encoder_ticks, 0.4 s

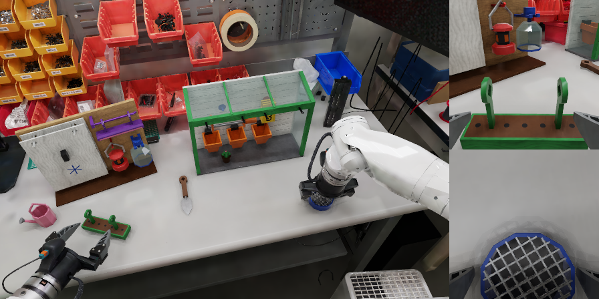R joints 14 -30 -18 -96 156 49 -63, 477 -282 17, 22 0 -98, -3 -100 0, 82. L joints 137 -54 -129 -121 -43 14 -28, 414 341 62, 90 -33 -27, -35 -94 0, 82. Camera -8 10 774, 69 -3 -73, -8 -100 -3
2205,1712,1845,961,3825,2611,1334,82,3602,1431,582,671,1557,2202,1726,82

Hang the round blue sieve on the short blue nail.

2222,1708,1823,963,3823,2608,1345,79,3550,1416,665,738,1581,2101,1724,83
